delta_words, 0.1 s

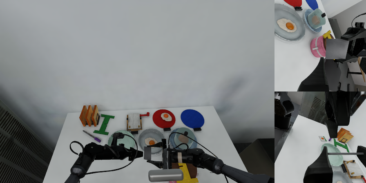R 44 722 287, -94 27 19, 5 -45 89, 61. L -22 710 286, 86 48 17, 50 -76 -40, 73. Camera 959, -2 71 70, 100 2 0

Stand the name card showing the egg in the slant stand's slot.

R up 1 away 2 cw 1 close 41 L right 0 open 1
